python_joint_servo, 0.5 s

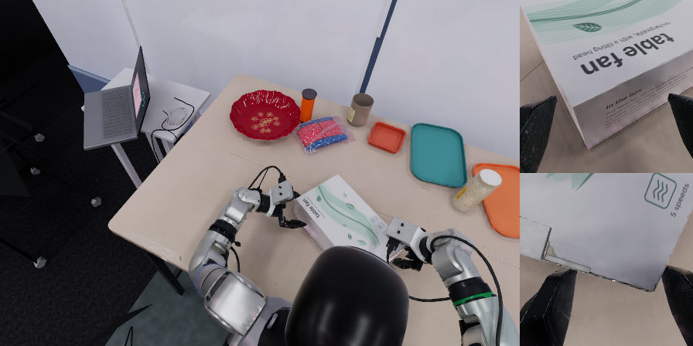R joints -78 -51 63 10 15 42 64, 344 -107 70, 14 29 -95, 99 -6 13, 60. L joints -21 41 2 14 -18 13 -62, 326 161 60, 51 -76 -40, -82 -57 2, 81. Camera -81 44 811, 49 30 -82, 52 -86 0
right.servo_j([-1.356, -0.896, 1.103, 0.183, 0.256, 0.728, 1.116])
right.gripper.move(0.060)
left.servo_j([-0.362, 0.710, 0.040, 0.243, -0.322, 0.227, -1.078])
left.gripper.move(0.081)

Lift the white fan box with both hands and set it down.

right.servo_j([-1.367, -0.826, 1.096, 0.195, 0.256, 0.730, 1.113])
right.gripper.move(0.061)
left.servo_j([-0.413, 0.673, -0.006, 0.269, -0.316, 0.220, -1.082])
